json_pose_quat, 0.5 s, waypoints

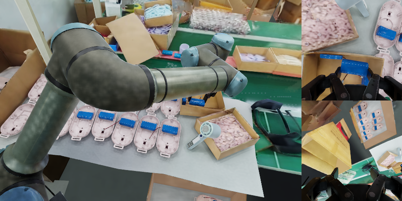R 370 -362 428, 48 -2 -87, 0 100 -2, 87. L 733 254 72, -11 7 -99, -71 70 13, 71. Camera 147 1 749, 48 45 -75, 69 -73 1
{"right": {"position": [0.370, -0.362, 0.428], "rotation": [0.250, -0.005, 0.968, -0.010], "gripper": 0.087}, "left": {"position": [0.733, 0.254, 0.072], "rotation": [0.035, 0.386, -0.920, -0.054], "gripper": 0.071}}

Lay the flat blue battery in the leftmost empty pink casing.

{"right": {"gripper": 0.088}, "left": {"position": [0.738, 0.258, 0.115], "rotation": [0.035, 0.602, -0.797, -0.042], "gripper": 0.058}}
